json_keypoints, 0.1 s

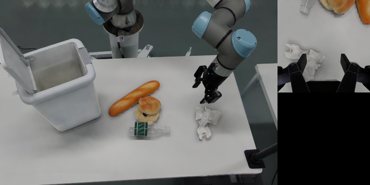R 372 540 153, 17 -18 -97, -75 -66 -1, 71. Camera 880 498 965, -44 -20 -88, -43 91 1
{"arm": {"points": [351.4, 561.4, 268.9, 406.3, 570.1, 153.2, 338.1, 509.7, 152.1]}}

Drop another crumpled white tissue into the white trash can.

{"arm": {"points": [350.9, 610.3, 228.1, 395.8, 628.7, 109.2, 325.9, 570.3, 108.7]}}
